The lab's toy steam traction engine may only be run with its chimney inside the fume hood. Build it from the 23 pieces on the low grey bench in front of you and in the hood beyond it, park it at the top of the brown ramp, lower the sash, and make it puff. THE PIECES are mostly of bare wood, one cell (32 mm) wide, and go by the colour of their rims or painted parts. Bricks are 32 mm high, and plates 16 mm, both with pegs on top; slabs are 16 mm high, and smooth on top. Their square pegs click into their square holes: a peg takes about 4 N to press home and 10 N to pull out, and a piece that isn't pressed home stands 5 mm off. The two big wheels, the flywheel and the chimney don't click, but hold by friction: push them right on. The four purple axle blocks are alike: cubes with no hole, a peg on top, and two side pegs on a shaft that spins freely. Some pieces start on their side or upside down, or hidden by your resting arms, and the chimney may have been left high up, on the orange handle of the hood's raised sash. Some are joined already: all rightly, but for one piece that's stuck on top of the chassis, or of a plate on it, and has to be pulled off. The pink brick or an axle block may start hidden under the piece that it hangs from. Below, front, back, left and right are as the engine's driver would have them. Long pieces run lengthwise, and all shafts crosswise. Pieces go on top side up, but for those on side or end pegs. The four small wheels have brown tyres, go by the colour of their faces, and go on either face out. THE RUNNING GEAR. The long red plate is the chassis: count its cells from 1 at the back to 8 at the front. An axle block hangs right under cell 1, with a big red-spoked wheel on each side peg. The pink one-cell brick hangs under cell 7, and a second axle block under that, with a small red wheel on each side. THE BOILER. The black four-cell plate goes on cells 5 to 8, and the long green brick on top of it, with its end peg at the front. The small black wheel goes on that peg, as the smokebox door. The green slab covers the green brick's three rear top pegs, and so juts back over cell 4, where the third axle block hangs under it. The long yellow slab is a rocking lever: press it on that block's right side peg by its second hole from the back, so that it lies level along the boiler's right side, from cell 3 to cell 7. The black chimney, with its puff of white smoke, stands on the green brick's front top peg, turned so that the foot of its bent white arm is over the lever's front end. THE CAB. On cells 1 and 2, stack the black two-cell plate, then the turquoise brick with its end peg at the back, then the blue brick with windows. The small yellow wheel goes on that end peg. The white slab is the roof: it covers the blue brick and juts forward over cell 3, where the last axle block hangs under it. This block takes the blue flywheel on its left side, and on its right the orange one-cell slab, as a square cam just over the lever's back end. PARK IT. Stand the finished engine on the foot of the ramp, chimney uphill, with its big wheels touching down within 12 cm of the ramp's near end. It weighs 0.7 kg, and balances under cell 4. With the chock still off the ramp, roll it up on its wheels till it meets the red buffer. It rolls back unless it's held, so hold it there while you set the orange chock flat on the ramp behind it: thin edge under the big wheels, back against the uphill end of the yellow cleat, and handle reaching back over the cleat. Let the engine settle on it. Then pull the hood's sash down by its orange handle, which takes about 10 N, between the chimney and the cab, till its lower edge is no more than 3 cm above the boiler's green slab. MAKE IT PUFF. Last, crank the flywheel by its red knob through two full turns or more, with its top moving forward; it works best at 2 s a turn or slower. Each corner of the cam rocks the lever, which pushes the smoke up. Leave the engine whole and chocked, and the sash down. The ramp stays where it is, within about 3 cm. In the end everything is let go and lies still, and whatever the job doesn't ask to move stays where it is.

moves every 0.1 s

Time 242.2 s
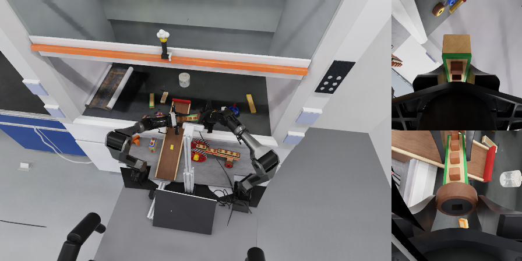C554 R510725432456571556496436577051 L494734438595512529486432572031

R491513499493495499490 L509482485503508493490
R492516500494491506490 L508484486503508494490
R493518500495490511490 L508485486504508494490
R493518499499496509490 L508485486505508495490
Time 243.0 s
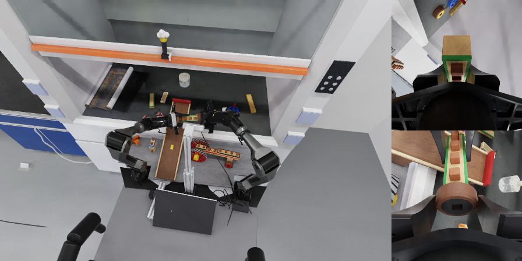C554 R510727432449567555496435576051 L494735438594513530487430570031

R486516495492499500490 L513470474503514488490
R486515495489500502490 L513470475503513488490
R486517495486502503490 L512472475503513489490
R490512497492501502490 L509482484502509492490
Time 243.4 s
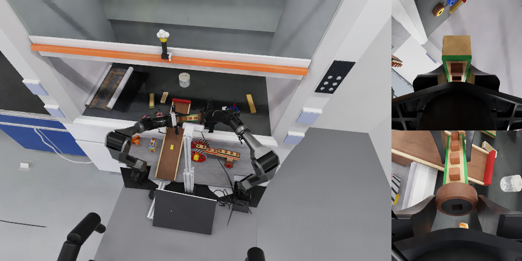C554 R510726432450569553496437578051 L494734438595513530486432572031

R493508497498499501490 L506489490502506495490
R493508497500498500490 L505491492502506495490
R495507498500499500490 L503496496501504497490
R496506500500500500490 L501500499500502498490
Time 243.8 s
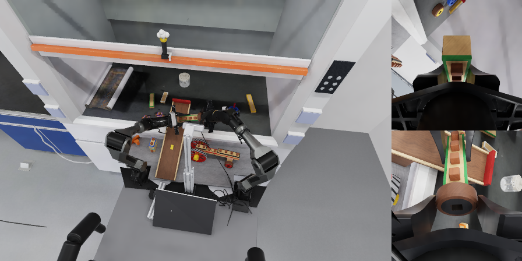C554 R510725433450569553496437577051 L494734438595512530486431571031

R498505500 L500504502499501500490
R499504500 L499507504498499501490
R500502500500501500490 L498509506
R501501500 L497511507498498502490
